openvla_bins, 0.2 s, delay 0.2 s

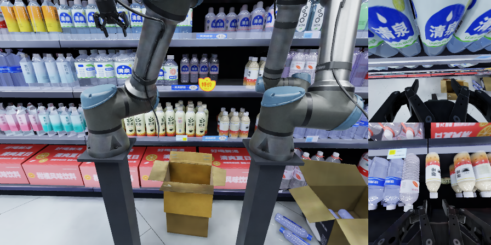R 513 -59 1048, 3 1 100, -100 -1 3, 46. L -330 -420 862, 4 64 77, 100 0 -5, 88. Camera 561, 0 -92 -40

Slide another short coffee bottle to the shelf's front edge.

129 129 143 128 128 128 137 128 128 128 128 128 128 255
